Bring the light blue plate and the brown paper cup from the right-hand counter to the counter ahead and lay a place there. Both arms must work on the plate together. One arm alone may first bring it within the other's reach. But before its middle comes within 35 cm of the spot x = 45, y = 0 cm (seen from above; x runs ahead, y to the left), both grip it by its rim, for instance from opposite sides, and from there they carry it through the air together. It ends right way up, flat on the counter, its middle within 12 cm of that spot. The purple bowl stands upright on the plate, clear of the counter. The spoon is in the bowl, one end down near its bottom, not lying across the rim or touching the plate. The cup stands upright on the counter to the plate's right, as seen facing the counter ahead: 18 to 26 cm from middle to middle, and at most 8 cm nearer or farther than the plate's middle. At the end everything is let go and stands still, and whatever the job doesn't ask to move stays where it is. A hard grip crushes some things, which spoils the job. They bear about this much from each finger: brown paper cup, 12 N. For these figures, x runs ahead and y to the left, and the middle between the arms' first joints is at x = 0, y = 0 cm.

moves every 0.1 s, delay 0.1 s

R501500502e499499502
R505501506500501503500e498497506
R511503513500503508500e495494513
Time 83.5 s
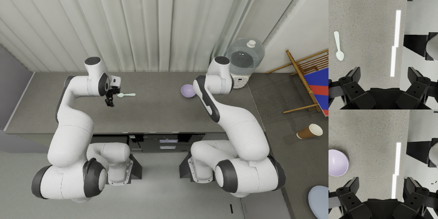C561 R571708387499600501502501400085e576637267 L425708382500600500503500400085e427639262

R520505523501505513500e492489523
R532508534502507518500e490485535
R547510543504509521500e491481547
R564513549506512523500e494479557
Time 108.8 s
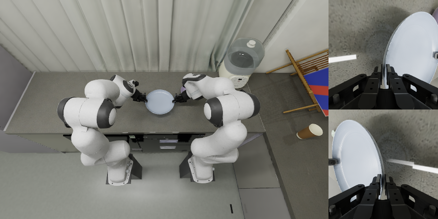C561 R526765412434575499575566500007e573633331 L470764412557582500582443502007e429633324

R502540506 L501541505
R502533508 L501535507
R501527508 L500528508
R501523508 L500525508
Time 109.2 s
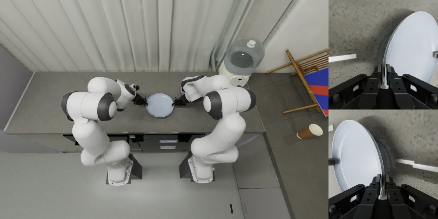C561 R526774412433574498574567500007e575637339 L470773412557582500582443502007e427636332

R502519507 L500521507
R502516507 L501519507
R502512507 L501515506
R502509506 L501512506
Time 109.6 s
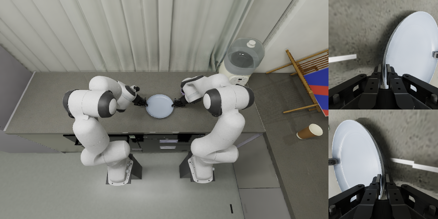C561 R526778412433574498574567500007e575638343 L470776412557582500582443502007e427638335

R502507506 L501510506
R502506506 L501508506
R502505506 L501508505
R502505505 L500508505
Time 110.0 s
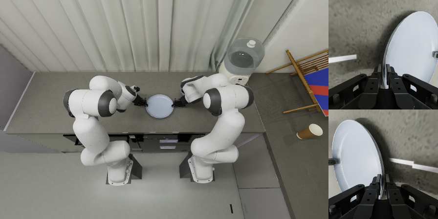C561 R526779413433575499575567500007e575639344 L470777413557582500582443502007e426638337

R501505504502500500514 L500506503501499500514
R501503502501500500507 L500504502500499500507
R501503501500500500507 L500503500500500500506
L502500498
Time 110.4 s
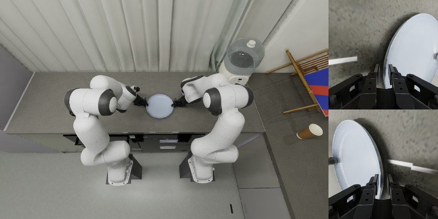C561 R527780414434575500575566502015e576639345 L470779414556583502583444502016e426639338

L502499497
L502499497
L502499497
L502499497
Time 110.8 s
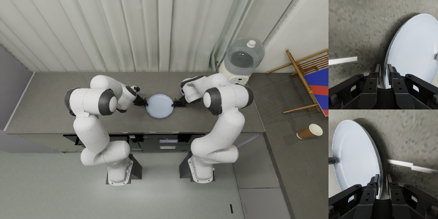C561 R527780414434575500575566502014e576640345 L470779414556583502583444502014e426639339

L502499497
L502499497
L501498497
L501499498
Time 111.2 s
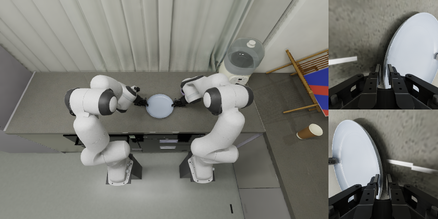C561 R527780414434575500575566502014e576640345 L470779414557582501582443502014e426639339

L500499498
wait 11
R502498499 L497495500
R504495499 L495492500
R507491499500500500512 L491486500500500500512
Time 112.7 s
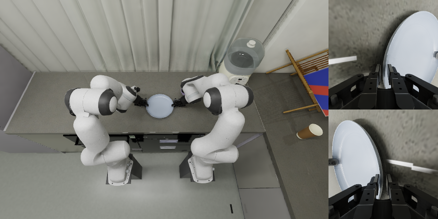C561 R527780414434575500575566502014e576640345 L470779414557582501582443501014e426639338

R511487499500500500512 L487482499500500500512
R517481499500500499509 L479474499499500501508
R523476498 L474467499
R528467497 L464462503499506504514
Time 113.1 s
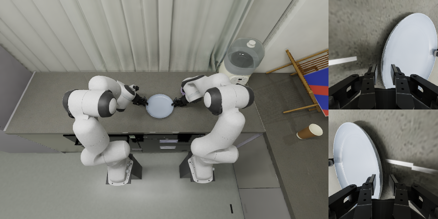C561 R529778415433575500575567501026e577639343 L467773414557582501582443499026e426637334

R532460496 L457459507499512507514
R539454498500503497520 L457467513500521510510
R545450500500505494520 L460476521501526512500
R551450505499509490516 L466489526502529513500
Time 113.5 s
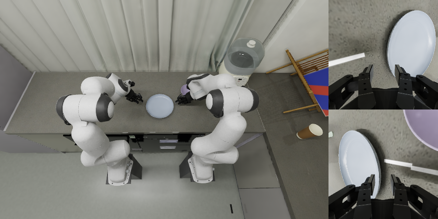C561 R539769419435576501576565500039e578636337 L455763415549587492585450482040e425635328

R553451509499512487507 L471498529502531513500
R555460515498515485500 L474505532503533512500
R556467520497517483500 L475510534504534511500
R558480526496518482500 L475511535506534510500
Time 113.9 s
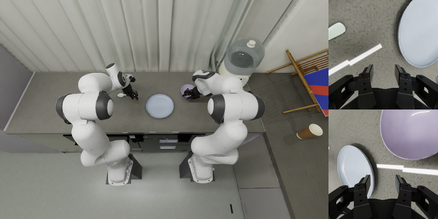C561 R555758425446584508583554489045e578632329 L446760421531594482580465452040e424636331

R558490529496518482500 L476511535507535510500
R553498528496517484500 L476510534508535509500
R547504527496516486500 L475508534509535509500
R538508523496513489500 L475508535510535508500
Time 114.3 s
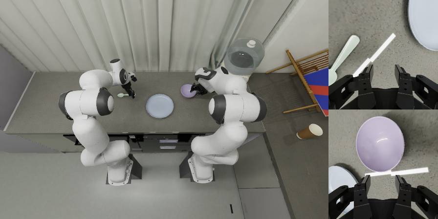C561 R570756432461592511588540474045e579632329 L439762426516597482564476427040e423638336

R532509520496511491500 L474508537512535507500
R523506515497508493500 L476508536513533505500
R517503512499506495500 L478509534512532504500
R510500508500504497500 L481508530511527503500
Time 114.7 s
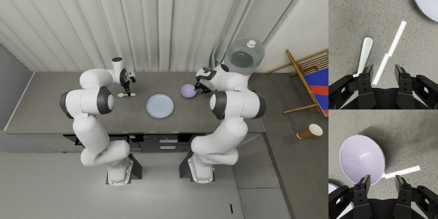C561 R579759438471595511588531463045e581634334 L431762435503600491532490406040e423639338

R506498505500502498500 L483508526509523502500
R504497502 L487508521507516501500
R503496501 L489507516506512500500
R503496500 L492507513504507500500
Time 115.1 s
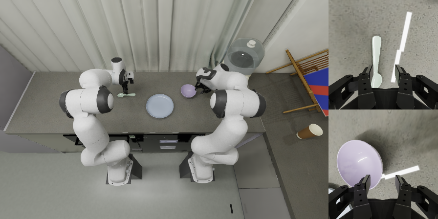C561 R580760439472595511587530462045e582635335 L428763439501600497514497401040e422639339

R503496500 L494507510503504500500
R502496500 L496507508
R501496500 L497507508
R500497499 L497507508
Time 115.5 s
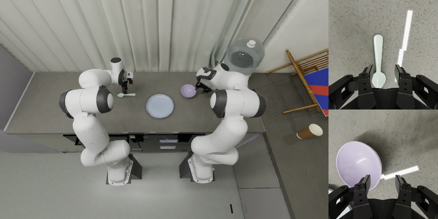C561 R581759439472596511587530461045e582635335 L427763440501600498510498401040e422640339

R499497498 L497507508
R499497498 L497506507
R500498498 L498504505
R500498498 L499502504
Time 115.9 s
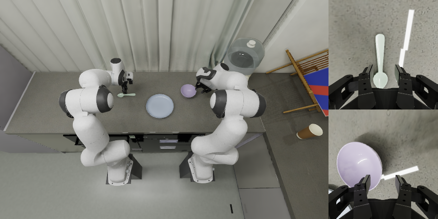C561 R581759439473596511587529461045e582635335 L426764441500600500509500400040e421640340

R500499497 L500499503
R500500497 L501498503
R500501497 L501497502
R500501497 L501498502
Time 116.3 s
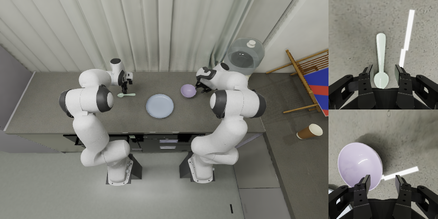C561 R581758440473596512587530461045e581635335 L426765441500600500509500400040e421640340

R500501497
R500501497
R500500498
hold
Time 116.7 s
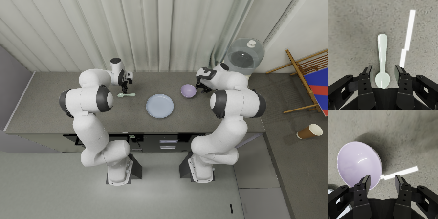C561 R581759439473596511587529461045e581635334 L426764442500600501509501400040e421640340

hold
hold
hold
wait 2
R499504502
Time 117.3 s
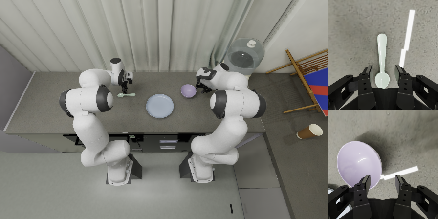C561 R581759439473596511587529461045e581634334 L426764442500600500509500400040e421641341

R497508503
R493518508
R489527513
R488534515
